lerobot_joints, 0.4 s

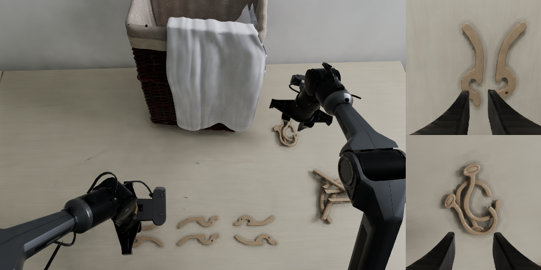R joints 5 126 -100 0 65 23, 455 -263 84, 5 1 -100, -33 -95 -3, 34. L joints -40 89 -38 2 43 45, 178 166 64, 2 0 -100, -100 -8 -2, 17. Camera -2 3 855, 48 -1 -88, 0 -100 1
{"right_j1.pos": 4.5, "right_j2.pos": 125.9, "right_j3.pos": -100.4, "right_j4.pos": -0.3, "right_j5.pos": 64.9, "right_j6.pos": 22.6, "right_grip.pos": 34, "left_j1.pos": -40.0, "left_j2.pos": 88.5, "left_j3.pos": -37.6, "left_j4.pos": 2.5, "left_j5.pos": 43.0, "left_j6.pos": 45.0, "left_grip.pos": 17}

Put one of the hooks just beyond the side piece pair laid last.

{"right_j1.pos": 4.3, "right_j2.pos": 124.7, "right_j3.pos": -97.3, "right_j4.pos": -0.2, "right_j5.pos": 63.9, "right_j6.pos": 35.7, "right_grip.pos": 34, "left_j1.pos": -26.4, "left_j2.pos": 79.4, "left_j3.pos": -36.8, "left_j4.pos": 1.3, "left_j5.pos": 50.8, "left_j6.pos": 53.8, "left_grip.pos": 80}
